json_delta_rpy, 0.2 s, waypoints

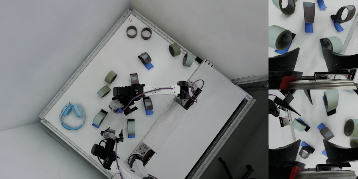R 299 63 194, -11 71 -70, 94 -15 -31, 91. L 263 232 119, 38 -76 -53, -85 -51 12, 90. Camera 292 -6 1184, 4 -6 -100, -78 -62 1

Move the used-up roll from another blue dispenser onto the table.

{"right": {"position": {"x": 6.5, "y": -15.9, "z": -4.8}, "rotation": {"roll": -5.8, "pitch": 5.7, "yaw": -12.4}, "grip": 1.00}, "left": {"position": {"x": 32.0, "y": -36.8, "z": -37.9}, "rotation": {"roll": -3.8, "pitch": -7.2, "yaw": 0.1}, "grip": 0.99}}
